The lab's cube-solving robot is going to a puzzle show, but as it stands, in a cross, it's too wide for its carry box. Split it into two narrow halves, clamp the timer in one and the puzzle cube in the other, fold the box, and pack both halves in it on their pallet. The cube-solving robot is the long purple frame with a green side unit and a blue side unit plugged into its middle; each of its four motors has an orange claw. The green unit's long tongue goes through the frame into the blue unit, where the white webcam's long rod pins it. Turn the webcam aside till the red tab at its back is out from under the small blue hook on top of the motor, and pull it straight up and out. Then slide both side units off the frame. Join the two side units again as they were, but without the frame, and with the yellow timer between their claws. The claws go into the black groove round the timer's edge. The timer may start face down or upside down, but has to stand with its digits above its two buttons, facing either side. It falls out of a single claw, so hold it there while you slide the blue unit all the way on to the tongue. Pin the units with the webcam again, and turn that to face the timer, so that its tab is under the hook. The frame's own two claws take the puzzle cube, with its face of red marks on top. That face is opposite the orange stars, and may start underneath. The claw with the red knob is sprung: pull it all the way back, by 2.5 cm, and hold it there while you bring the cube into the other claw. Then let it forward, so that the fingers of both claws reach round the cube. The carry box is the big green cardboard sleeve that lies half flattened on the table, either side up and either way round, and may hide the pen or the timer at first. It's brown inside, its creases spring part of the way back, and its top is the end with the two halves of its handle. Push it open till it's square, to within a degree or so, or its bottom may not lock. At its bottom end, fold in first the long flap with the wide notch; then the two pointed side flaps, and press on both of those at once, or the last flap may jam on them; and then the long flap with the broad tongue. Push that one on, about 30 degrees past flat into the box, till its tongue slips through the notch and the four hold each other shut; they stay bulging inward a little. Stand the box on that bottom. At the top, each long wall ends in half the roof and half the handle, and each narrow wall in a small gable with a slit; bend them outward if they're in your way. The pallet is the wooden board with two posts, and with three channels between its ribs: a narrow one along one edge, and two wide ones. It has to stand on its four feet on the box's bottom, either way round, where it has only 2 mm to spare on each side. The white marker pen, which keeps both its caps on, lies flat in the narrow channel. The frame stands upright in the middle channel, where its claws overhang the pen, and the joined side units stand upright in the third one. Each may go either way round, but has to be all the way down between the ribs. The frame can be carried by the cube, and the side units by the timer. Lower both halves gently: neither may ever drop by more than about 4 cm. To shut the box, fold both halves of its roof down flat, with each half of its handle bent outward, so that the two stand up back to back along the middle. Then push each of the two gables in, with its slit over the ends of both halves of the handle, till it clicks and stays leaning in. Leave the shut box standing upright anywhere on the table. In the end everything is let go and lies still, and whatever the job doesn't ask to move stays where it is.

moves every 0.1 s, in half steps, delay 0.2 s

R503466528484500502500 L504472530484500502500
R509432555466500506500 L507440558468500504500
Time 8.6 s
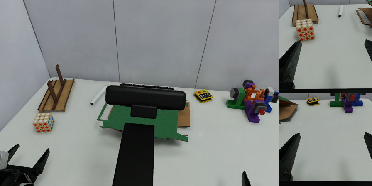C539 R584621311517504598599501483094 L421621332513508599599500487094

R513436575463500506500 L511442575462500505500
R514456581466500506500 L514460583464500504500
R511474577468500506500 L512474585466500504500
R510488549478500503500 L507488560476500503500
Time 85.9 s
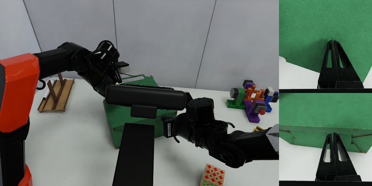C539 R522613359448540576586519548000 L484611375543586527569488428000

R533472577488490518500 L445490492503488473500
R522488550491496509500 L461484495506492481500
R518496552493494509500 L465488496506490481500
R515500559491488513500 L464496498505490477500
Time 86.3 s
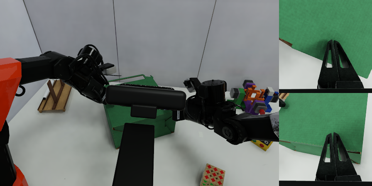C539 R526609369439539569579531553000 L477612374553580529570478432000

R528502581490490515500 L449502496503488475500
R519506558491494509500 L462496499506492481500
R517512556493492507500 L468498502506490481500
R515516561491486511500 L470504506505490477500
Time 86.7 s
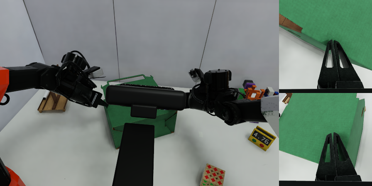C539 R530609380430538561572541557000 L471614373561573531570468436000

R523522576489486511500 L463514506503488477500
R517524556491492507500 L472506505504492483500
R508530553491490507500 L479508507504492483500
R504536554489484509500 L483510510503490477500
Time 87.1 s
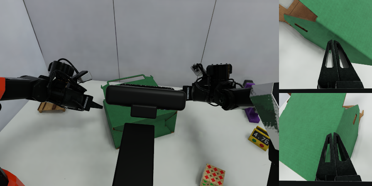C539 R533612390423536552563549560000 L466617374569564535568459440000

R508544568487482510500 L477520511501488476500
R508540549489490505500 L483514508502492486500
R492542533489492505500 L489516509502492486500
R478542519489490507500 L493512511504492481500
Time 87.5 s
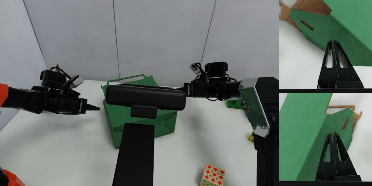C539 R534619400415535540553557562000 L463621375575554538565449444000

R476542519491490507500 L491518509502492484500
R478544515491490505500 L493516509503494488500
R481534512492492503500 L495510509503494490500
R487518508496496500500 L497504506503496494500
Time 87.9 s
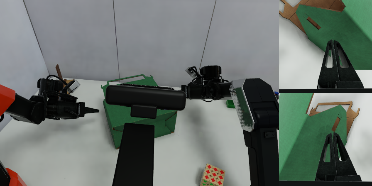C539 R532626404412534533547563561000 L462625377579546542562442447000

R490506503 L498504504503496492500
R494498501 L499506506505494487500
R496496500 L499510506503494488500
R496496500 L499512506501496490500
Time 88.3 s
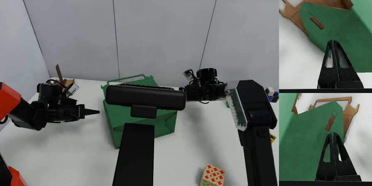C539 R530630405411534530545566560000 L462627377580540544560439448000

R496496500 L499510506503496490500
R496496500 L499510506503494488500
R496498500 L498508504503496492500
R496496500 L498504504
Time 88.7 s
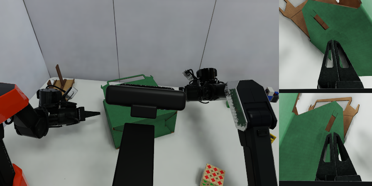C539 R530630405411534530545566560000 L462629378582534547556434450000

R496498500 L497494504
R496498500 L497490504
R496498500 L498490504
R496498500 L498488504
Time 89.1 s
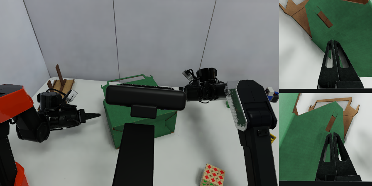C539 R530630405411534530545566560000 L462631378582532547555432451000

R496498498 L498490504
R496500498 L498490504
L498490504
L498490504
L498488504
L498488504
L498490502
L498492502
L498490502
L498490502
R492504497 L509494509
R483510494 L520494514
R479514490 L528498517
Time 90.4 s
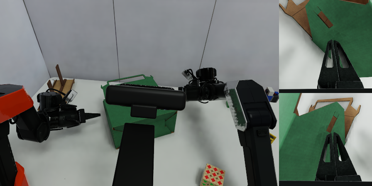C539 R529630405411534530545565561000 L462631378582532547555432451000

R478516488498500500500 L530498517504502498500
R483510492 L524496515
R485504494 L518494512
R487498495 L515490510
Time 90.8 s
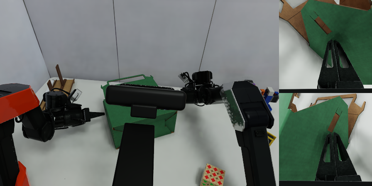C539 R526633404411534529545566560000 L466632380582532547554432451000

R487498495 L517490508
R489480491514494496500 L512474503517504506500
R490464485527486493500 L512458497532512514500
R490450483535482492500 L511444493538514516500
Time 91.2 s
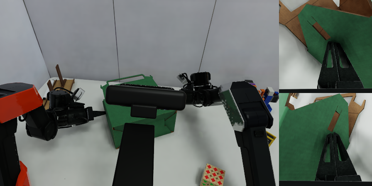C539 R525633404412535531547564561000 L468632382581532548556433451000

R490444485535482492500 L511434495540514515500
R489444479535482492500 L511436489540514515500
R493446475535482492500 L512436484540514515500
R494448470535482492500 L514438482540516515500
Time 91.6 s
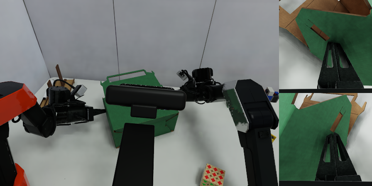C539 R525627402412535531545545577000 L469627381581534548559452435000

R494452470533482492500 L516438482540516515500
R496458464533482492500 L516442478540514515500
R497462460533482492500 L517446472540514515500
R497464458533480490500 L517448470540514515500
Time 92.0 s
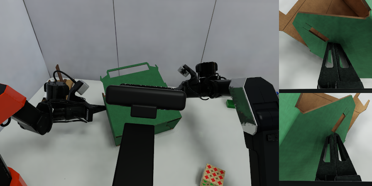C539 R526620400412535532541523588000 L470621378581534547557473422000

R497464458533480490500 L517448470540516513500
R499472456531482492500 L518456468540516513500
R500478452531482492500 L520462463540514513500
R500482450533480492500 L521468459538514514500
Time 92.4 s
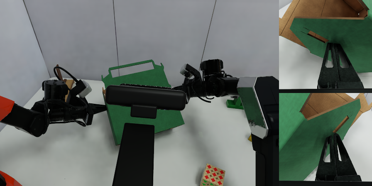C539 R529614394412535532532493595000 L472615372581534548550503413000

R498482448533480492500 L519470457538516516500
R498490448531482492500 L519478457536516516500
R500498448531482492500 L519486457536516516500
R500504446531480492500 L519490455536516516500
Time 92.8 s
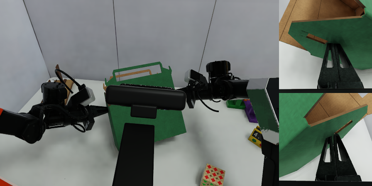C539 R531611387412535533521467592000 L475612365581533549540530414000

R500506446529480490500 L521492455534516514500
R500510446523482491500 L521496455530514513500
R500514446517484494500 L521502455525514511500
R500516446518486496500 L521504455524514511500
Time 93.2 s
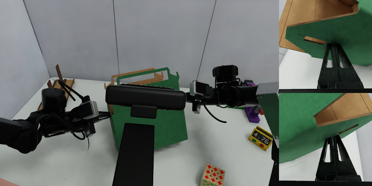C539 R534611379412534533509443581000 L477611358581531550528554421000

R500514446518486496500 L521504455522514512500
R497512454514486496500 L518502462517512508500
R494510463508488497500 L515502470515510504500
R492510469508488497500 L511502476513508505500
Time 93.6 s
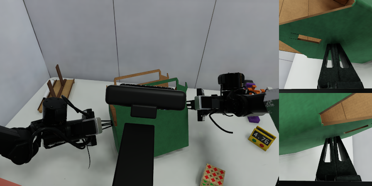C539 R536613373412534533501431572000 L480613352581532550518567428000

R492512467508488499500 L512502478513508505500
R497510476502492502500 L504500483508506503500
R500506484496494502500 L495496489
R503502492496494502500 L489492493
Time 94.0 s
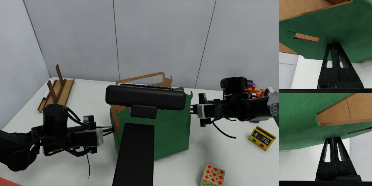C539 R537614369412534533495424565000 L481615347581532549511574434000

R508502499 L485490494
R515496508 L483484494
R522496512 L481484494
R520494512 L481482496
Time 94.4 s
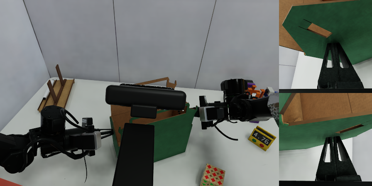C539 R538615367410533529493425566000 L480615345582532547509574433000

R517494510 L481484496
R517494508 L483484496
R517494508 L483484496
R515496508 L486486498
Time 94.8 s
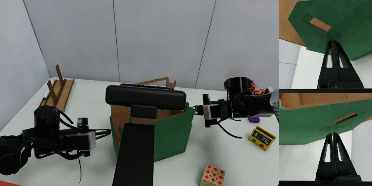C539 R541614368410533529493425566000 L477614344582532547509574433000

R509498507 L492486499
R504498503 L496488500
L498490500
L498490500
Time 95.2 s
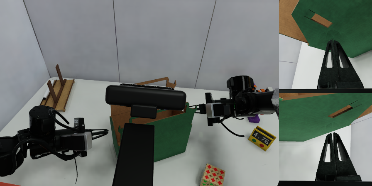C539 R542614369410533529493425566000 L475614344582532547510574434000

L498490500
L498490500
L498490500
L498490500
L498492500
L500494502
L500494502
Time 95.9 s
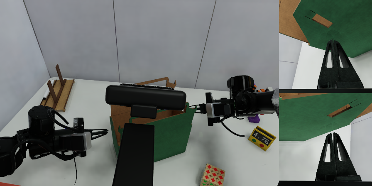C539 R543614369410533529494425566000 L475613343582531547510574434000

L500494502
L500494500
L500494500
L500494502
L498494502
L500494502
L500494502
R510472499494504501500 L487488491498500496514
R518444496490506503500 L474482481493498495510
R516446498495506505500 L474478483497498494506
R506456499489510507500 L491474489495498491519
R498470498477514511500 L503480492487496490520
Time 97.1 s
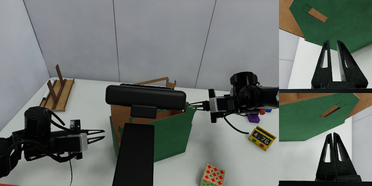C539 R545609369410534529496429571000 L472614341582533546510572431010

R492472501475514511500 L512476486474496485512
R490474501475514511500 L520468480468496482500
R488478501475514513500 L523458475468494482500
R488480501475516513500 L527452473468496482500
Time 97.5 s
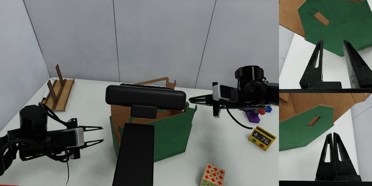C539 R545603369411532532510443582000 L473611339583534544517559421029

R488482497475516511500 L530450468468496482500
R488482497475514511500 L530450468468496482500
R488482497475514513500 L532456468468498482500
R488484499477514511500 L527462475470496483500
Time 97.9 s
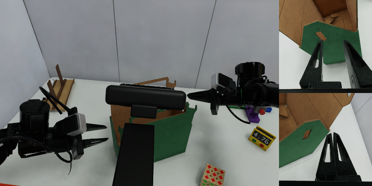C539 R543599370412530536524462589000 L478604334585535540527535410029

R490490497485508506500 L520476483479498490500
R492490497489506505500 L518480486483500492500
R494490499489506505500 L517482490483498492500
R494490499491506505500 L515482490487498493500
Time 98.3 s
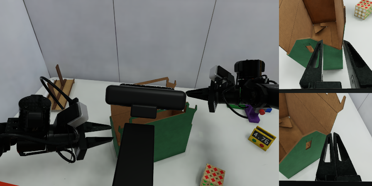C539 R542597370413530539534479592000 L482598329587534535532515406029

R494490499493506505500 L513484492489498493500
R494490499495504505500 L513486492489498493500
R496494497 L507490495493498495500
R494494499488506503500 L504492498
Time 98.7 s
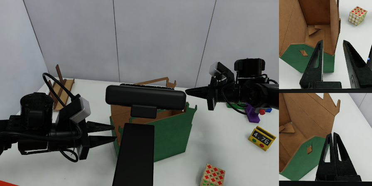C539 R541596370413529541539487591000 L484596328588534533534504406029

R490488499481512508500 L502494500
R490486499485510508500 L502494500
R494488497 L502494500
R498496496 L500494500
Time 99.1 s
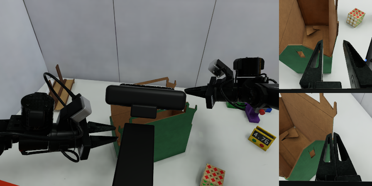C539 R540595371414529542544499590000 L485596327588534533534502406029

R498498498 L500494502
R498498498 L500494502
L502494500
L502494500
L500494500
L500494502
R498496498 L500494502
L500494502
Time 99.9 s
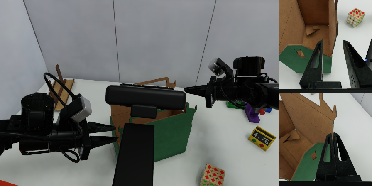C539 R540594371414529543545500589000 L485596327588534533534502406029

L500494500
L500494500
L500494500
R474510503 L521500508
R451518510500498500500 L540506513
R435526510500494500500 L554516518
R437530512 L556522517
R459526511 L556520517500500504500
